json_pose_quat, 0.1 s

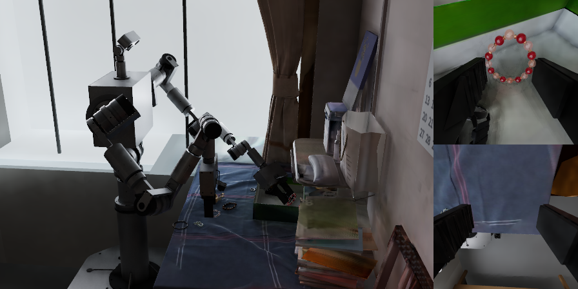R 349 -437 212, 2 4 -100, 2 -100 -4, 72. L 630 4 39, 65 -42 -64, -54 -84 0, 51. Camera 512 -1773 921, -10 93 -34, 99 11 0
{"right": {"position": [0.349, -0.437, 0.212], "rotation": [0.019, -1.000, -0.010, -0.010], "gripper": 0.072}, "left": {"position": [0.630, 0.004, 0.039], "rotation": [0.121, 0.868, -0.256, 0.408], "gripper": 0.051}}

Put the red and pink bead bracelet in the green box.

{"right": {"position": [0.348, -0.435, 0.211], "rotation": [0.019, -1.000, -0.010, -0.009]}, "left": {"gripper": 0.011}}
